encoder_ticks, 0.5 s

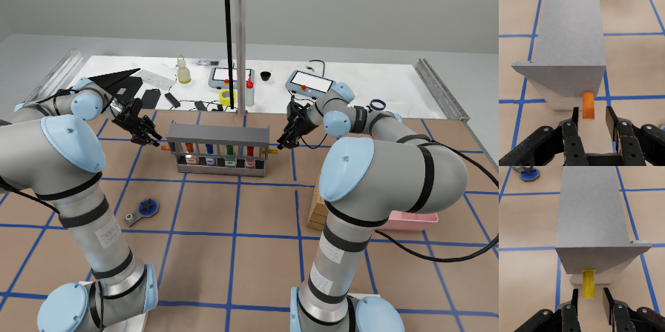R joints 82 -69 94 -112 -55 -97, 628 -171 183, 1 57 -82, 100 -3 -1, 32. L joints -67 -112 -91 -85 54 119, 617 322 186, -2 -64 -77, -100 2 0, 36. Camera -110 -63 949, 63 1 -78, 4 -100 1
2986,1258,3118,779,1419,939,32,1283,775,1011,1085,2662,3408,36

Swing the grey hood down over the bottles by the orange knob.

2984,1255,3118,779,1418,937,32,1283,775,1011,1085,2662,3408,36
